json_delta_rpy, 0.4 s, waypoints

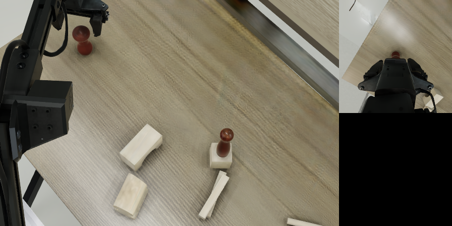R 296 303 77, 0 0 -100, 60 -80 0, 49. Camera 93 -127 750, 28 31 -91, 74 -67 0

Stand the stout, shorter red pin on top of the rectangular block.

{"arm": {"position": {"x": 1.6, "y": -2.0, "z": -30.6}, "rotation": {"roll": 0.0, "pitch": 0.1, "yaw": -0.5}, "grip": 1.00}}
